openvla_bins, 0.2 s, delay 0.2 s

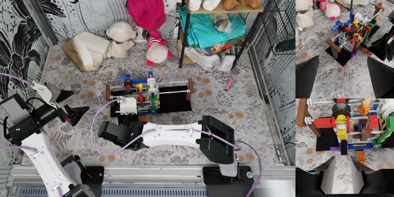R -77 63 897, -5 -61 79, 100 -4 3, 28. L -250 6 773, 70 -55 46, 72 59 -37, 89. Camera 963, -3 -49 -87

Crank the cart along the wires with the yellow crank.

128 128 128 128 128 128 81 128 128 128 129 129 128 255
